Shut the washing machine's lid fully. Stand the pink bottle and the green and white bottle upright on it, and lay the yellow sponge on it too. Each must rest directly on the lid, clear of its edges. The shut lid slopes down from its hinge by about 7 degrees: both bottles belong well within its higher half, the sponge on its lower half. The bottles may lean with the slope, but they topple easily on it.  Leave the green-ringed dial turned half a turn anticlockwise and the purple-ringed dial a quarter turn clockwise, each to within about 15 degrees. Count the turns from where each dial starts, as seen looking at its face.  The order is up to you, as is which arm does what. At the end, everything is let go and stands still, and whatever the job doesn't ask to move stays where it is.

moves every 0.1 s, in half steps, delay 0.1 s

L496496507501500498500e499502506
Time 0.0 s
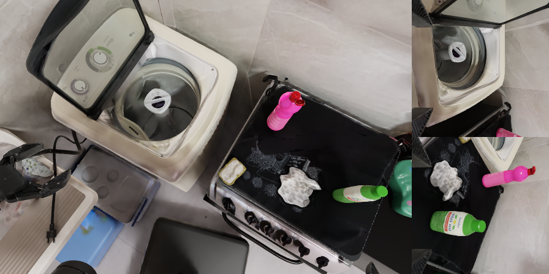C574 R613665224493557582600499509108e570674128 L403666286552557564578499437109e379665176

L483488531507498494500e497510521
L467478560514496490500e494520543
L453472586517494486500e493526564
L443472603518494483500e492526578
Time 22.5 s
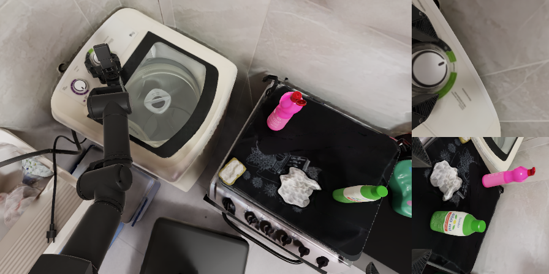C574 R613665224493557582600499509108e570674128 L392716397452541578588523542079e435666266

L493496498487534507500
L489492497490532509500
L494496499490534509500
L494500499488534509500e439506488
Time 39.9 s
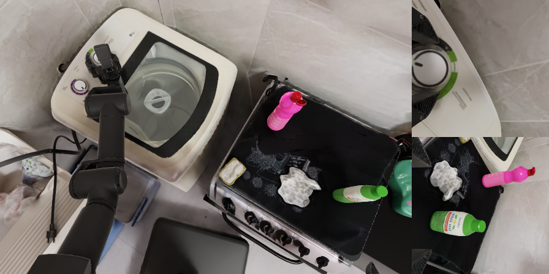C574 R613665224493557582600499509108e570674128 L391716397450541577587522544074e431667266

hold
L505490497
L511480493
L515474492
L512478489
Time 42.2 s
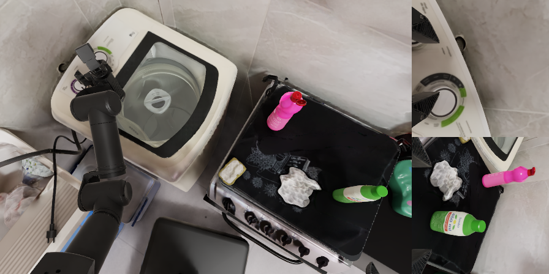C574 R613665224493557582600499509108e570674128 L385707376440554558574512566074e433676258

L470494419492478485500e508516484
L483496449496488491500e505510488
L492500477499494496500e503504495
L499502494
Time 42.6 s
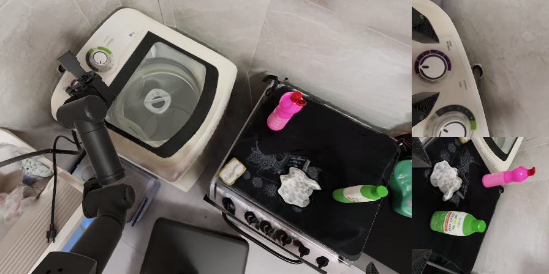C574 R613665224493557582600499509108e570674128 L380706362437562547565509575074e434678255

hold
hold
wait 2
L492520508e490498502
L474558519e474498502
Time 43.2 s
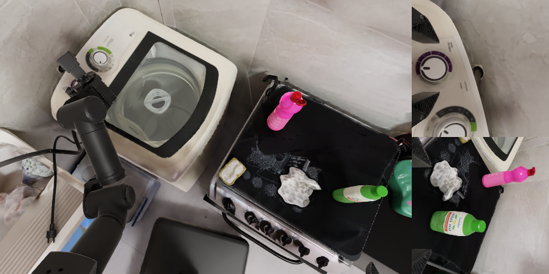C574 R613665224493557582600499509108e570674128 L380706363438562547565509575074e434678255

L467572518e467498502
L481546505e482498500
L496512501
hold
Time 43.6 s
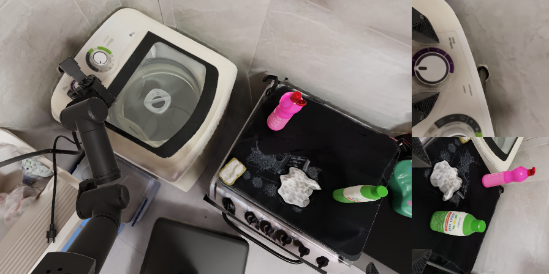C574 R613665224493557582600499509108e570674128 L375716365437563547565509576074e430678255

hold
hold
L500500502500502500474
L499500502500502500474
L496500501498500500479
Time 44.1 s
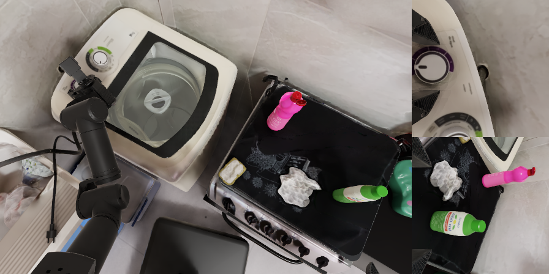C574 R613665224493557582600499509108e570674128 L376716365438563547565509575062e430678255

L498502500498500500492
Le489500499
hold
L500500500497512503500
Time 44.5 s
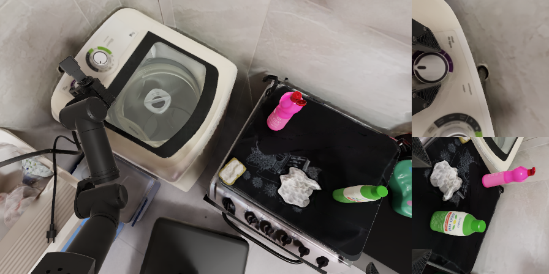C574 R613665224493557582600499509108e570674128 L375716365438563547566509575050e428678255

L500500500493522504500
L500500500491528504500
L500500502491528504500
L500500502491528504500
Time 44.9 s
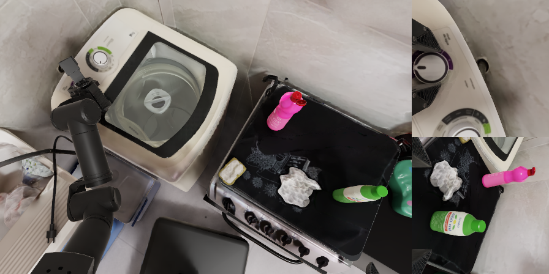C574 R613665224493557582600499509108e570674128 L375716365444564553576515563050e423679253

L502500500491528506500e441494488
L502500500489528507500e439492486
L502500500489528507500
L502500500489528507500
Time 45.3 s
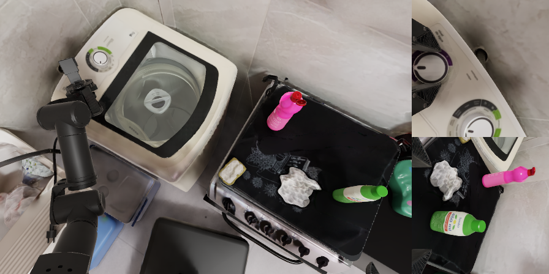C574 R613665224493557582600499509108e570674128 L376716366453566558586521546050e412678250

L502500500491528506500
L502500500491528506500
L502500500489528507500
L502500500489528507500
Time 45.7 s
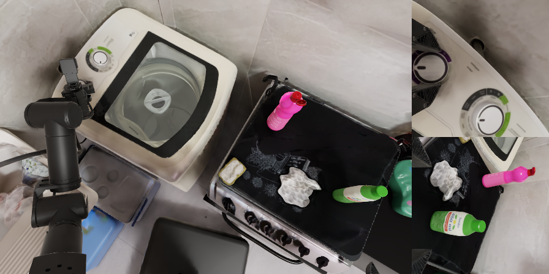C574 R613665224493557582600499509108e570674128 L376716366462568562593527527050e402674249

L502502500489528507500
L502502500489528507500
L502502500491528506500
L502502500491528504500
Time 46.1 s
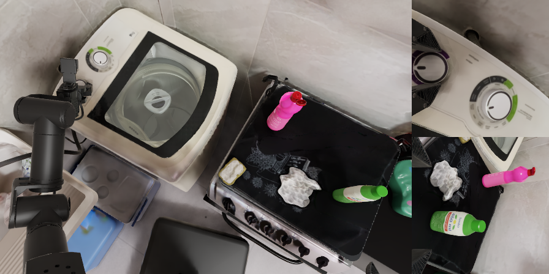C574 R613665224493557582600499509108e570674128 L376716366473572564595532503050e392667248

L502502500489528505500
L502502500489528507500
L502502500491528506500
L502502500491528506500
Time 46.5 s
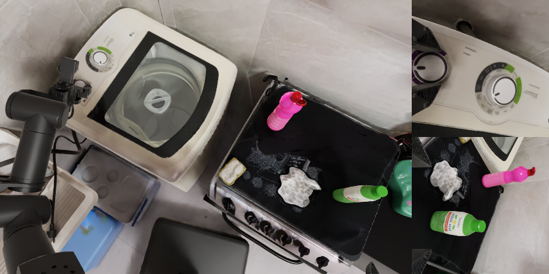C574 R613665224493557582600499509108e570674128 L376716366482575563592535484050e385660248

L502502500489526507500
L502502500489526507500
L502502500491528504500
L501502498491528504500
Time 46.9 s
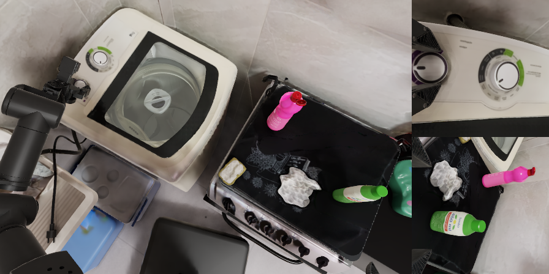C574 R613665224493557582600499509108e570674128 L376716366491579561586537464050e380653248

L501502498491528504500
L501502498489526505500
L501502498489526505500
L501502498491526504500
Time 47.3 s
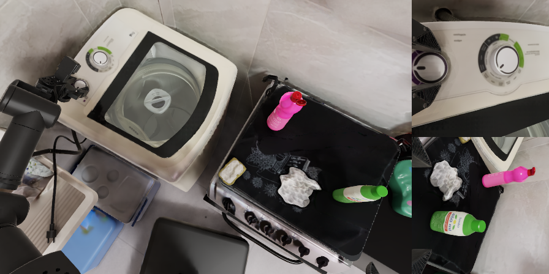C574 R613665224493557582600499509108e570674128 L377716366500583556575537445050e379648249

L501502498491528504500
L502502500494516501500
hold
hold
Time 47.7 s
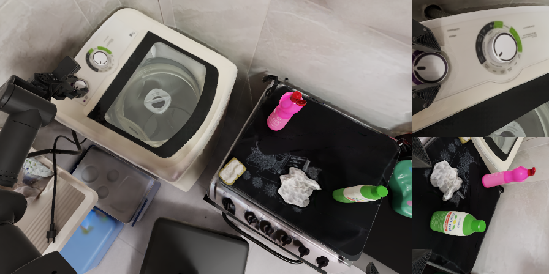C574 R613665224493557582600499509108e570674128 L377716365505586551565536433050e379646250

hold
hold
L500502500500500498540
L500502500500500500540
L498500499500500500537
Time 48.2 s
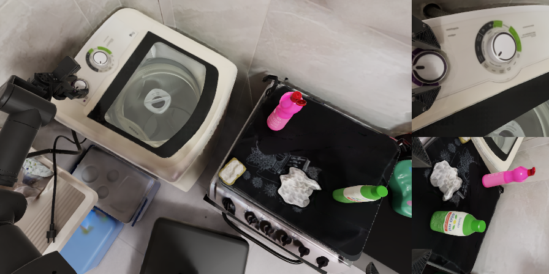C574 R613665224493557582600499509108e570674128 L377716365506586551566535433067e379646250

L500500498500500500519
L498500499500500500507
hold
hold
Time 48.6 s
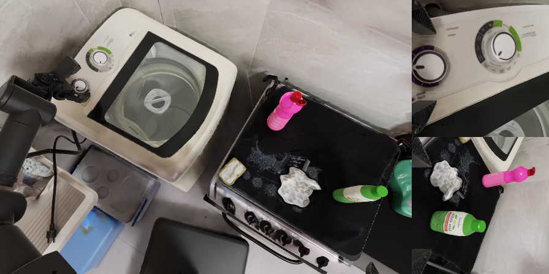C574 R613665224493557582600499509108e570674128 L377716365506586551566535433094e379646250

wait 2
L501490498
L505478495
L505482495
L507482494
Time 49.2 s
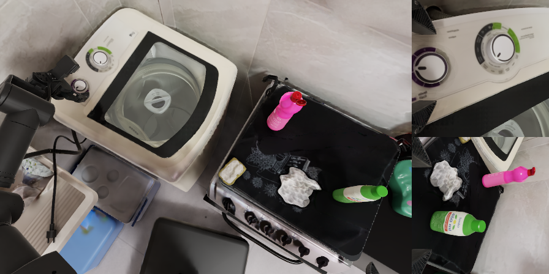C574 R613665224493557582600499509108e570674128 L377714365506586551566535433095e378645250

L508480492
L505482497
L505482497
L508478492
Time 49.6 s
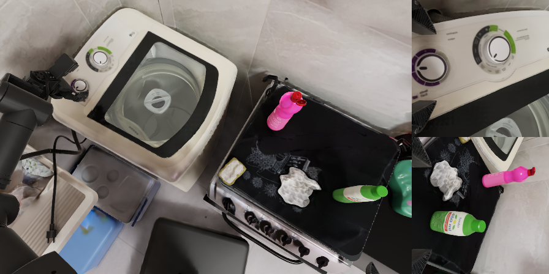C574 R613665224493557582600499509108e570674128 L378711364506586551566535433095e376643249

L507480496
L502492500
hold
hold
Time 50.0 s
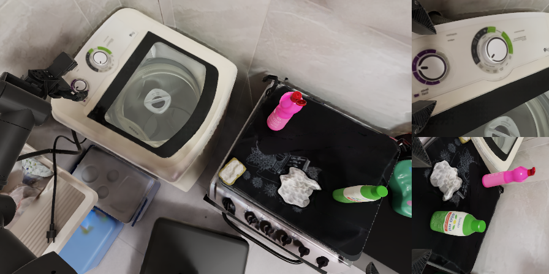C574 R613665224493557582600499509108e570674128 L379708363506586551566535433095e375642248

hold
L506500501e500500502
L522502505502502500500e502502501
L547504513506506499500e505506503
L574510517509510496500e507510504
L597512519513514495500e510512506
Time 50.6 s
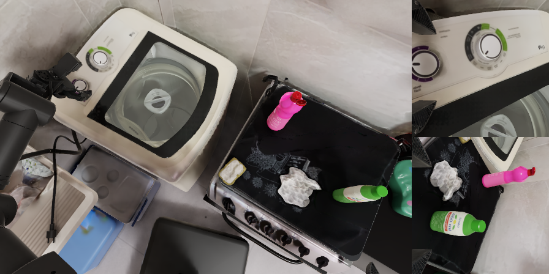C574 R613665224493557582600499509108e570674128 L387709365509584554564537433095e376643249

L617514516513516495500e512516507
L638518509514516490500e515518509
L658514504516518488500e515518509
L669512493515518486500e517520510
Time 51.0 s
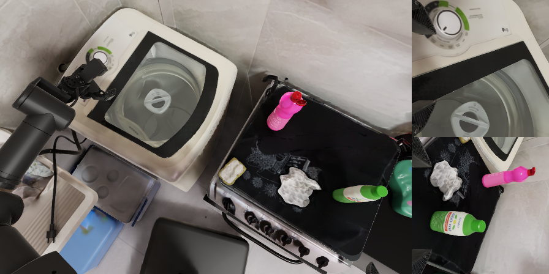C574 R613665224493557582600499509108e570674128 L409711368518577561560541431095e378646250

L683508482517518484500e519522510
L690502468516516480500e519522510
L692498451513514478500e521524509
L692492436511512477500e523524511
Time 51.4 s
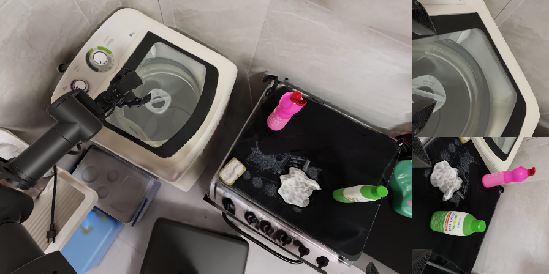C574 R613665224493557582600499509108e570674128 L444712364533567567558541430095e382650251

L688488421508510473500e523524509
L677486407506508474500e523524509
L663482394502506475500e522522507
L650480383498506474500e522522507
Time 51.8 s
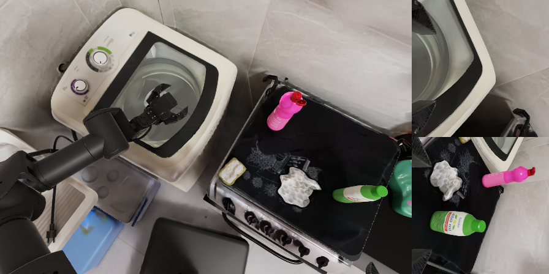C574 R613665224493557582600499509108e570674128 L480709348547556569562534430095e386655253

L632478377496504474500e524522506
L613480373491500480500e524522506
L597484367487500482500e526520506
L581482369488500484500e524518506
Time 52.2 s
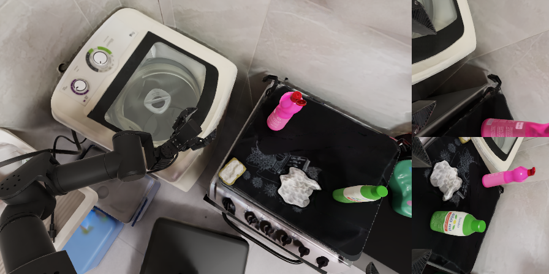C574 R613665224493557582600499509108e570674128 L504705324555550567567521429095e391659254

L564484375486500487500e522518505
L551484380485500491500e522516505
L538486388484498494500e522516505
L528488396484500496500e519514503
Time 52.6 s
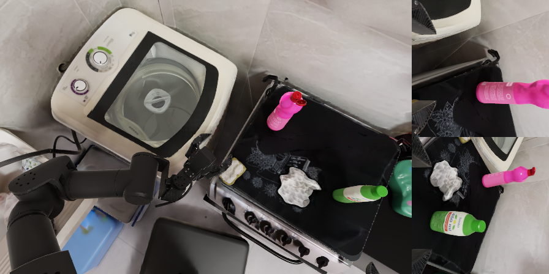C574 R613665224493557582600499509108e570674128 L515703300557553563570508429095e395662255

L519490411487500499500e515512502
L510492425490500500500e513510503
L509492438491502498500e511506501
L505492455494502499500e506504501
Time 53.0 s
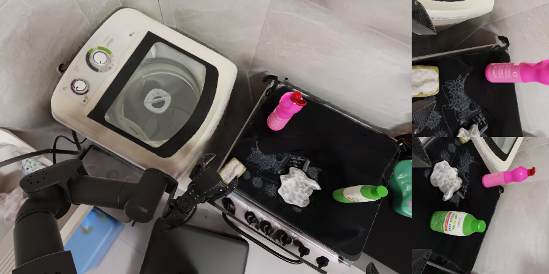C574 R613665224493557582600499509108e570674128 L518701283557558558571502429095e398665256

L503496472e506504501
L503496489e504502501
hold
hold
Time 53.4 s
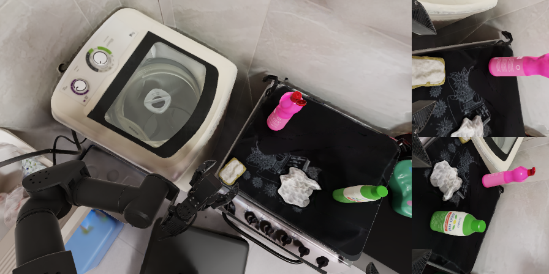C574 R613665224493557582600499509108e570674128 L518701278558559557570500429095e399666255

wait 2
L513524509500498498500e509514496
L534586531e529538483
L545646532e542558471
L531638517e536550472
L512576499e519524485
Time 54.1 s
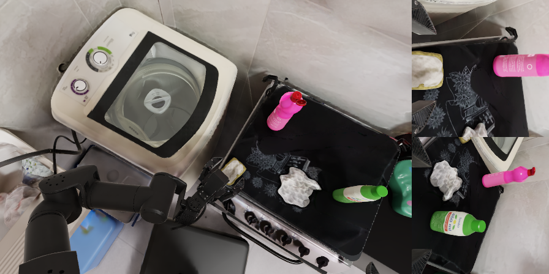C574 R613665224493557582600499509108e570674128 L526717284558557558570500429095e404672253

L501522498
hold
hold
hold
L500502500500500502460
